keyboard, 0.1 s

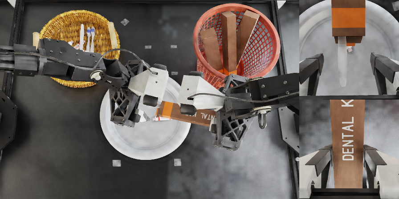R 164 650 142, -7 100 3, 24 -1 97, 35. L 5 686 184, 49 86 -13, -24 -1 -97, 59. Camera 803, 1 96 28, 100 -1 0

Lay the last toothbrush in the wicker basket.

R> x35
